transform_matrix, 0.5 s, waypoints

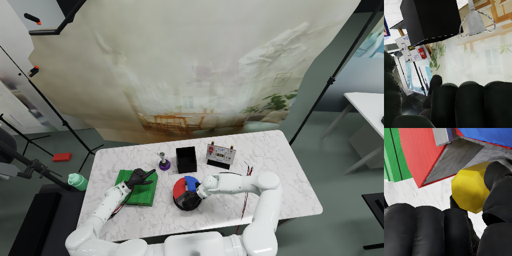R 327 25 94, 29 18 -94, 52 -85 0, 42, tips -3 -109 204, -2 -166 202, -9 -122 125, 3 -126 100, 12 -120 79. L 472 235 194, 17 -76 -62, 73 -33 60, 62, tips -41 102 222, -32 175 205, -22 124 120, -8 125 110, 5 126 101. Camera -46 -7 1296, 62 -4 -78, -10 -99 -3
right matrix: 0.800 0.523 0.293 0.327 0.491 -0.852 0.181 0.025 0.344 -0.002 -0.939 0.094; gripper: 0.042; thumb: -0.003 -0.109 0.204; index: -0.002 -0.166 0.202; middle: -0.009 -0.122 0.125; ring: 0.003 -0.126 0.100; little: 0.012 -0.120 0.079
left matrix: 0.665 0.727 0.173 0.472 0.557 -0.328 -0.763 0.235 -0.498 0.604 -0.622 0.194; gripper: 0.062; thumb: -0.041 0.102 0.222; index: -0.032 0.175 0.205; middle: -0.022 0.124 0.120; ring: -0.008 0.125 0.110; little: 0.005 0.126 0.101

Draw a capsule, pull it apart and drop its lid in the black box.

right matrix: 0.798 0.526 0.294 0.327 0.493 -0.850 0.183 0.024 0.346 -0.002 -0.938 0.150; gripper: 0.030
left matrix: 0.645 0.748 0.154 0.466 0.440 -0.200 -0.875 0.227 -0.624 0.632 -0.459 0.201; gripper: 0.064; index: -0.031 0.174 0.205
